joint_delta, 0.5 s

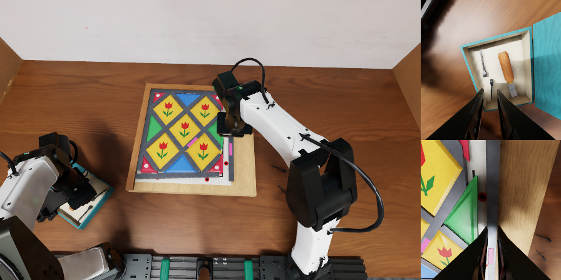R joints 28 117 96 -61 4 27, 390 -75 95, 15 0 -99, -2 -100 0, 14. L joints 23 84 47 -57 -6 -110, 185 359 61, -10 10 -99, 71 71 0, 20. Camera 48 -1 751, 43 -1 -90, 1 -100 2

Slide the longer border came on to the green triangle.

R494511510508505496486 L500500500500500500501
